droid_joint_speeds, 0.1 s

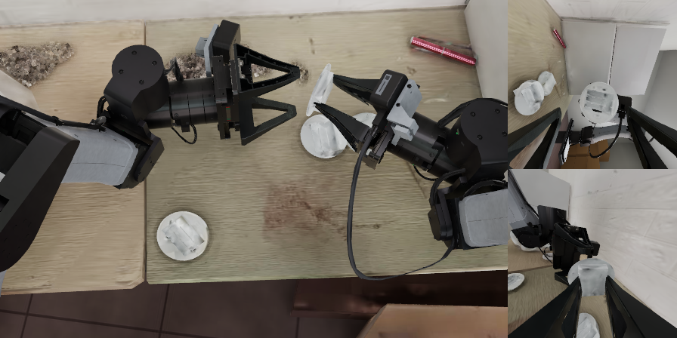R joints 8 105 29 75 -51 -14, 364 -118 142, 52 86 -1, 84 -50 22, 36. L joints -29 127 61 68 55 -94, 374 -64 128, 10 -99 2, 4 2 100, 91. Camera -1 -12 839, 36 -1 -93, 0 -100 1

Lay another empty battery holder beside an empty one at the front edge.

[0.00, 0.00, 0.00, 0.00, 0.00, 0.00, 0.76, -0.10, 0.19, 0.22, 0.07, -0.08, -0.14, 0.07]
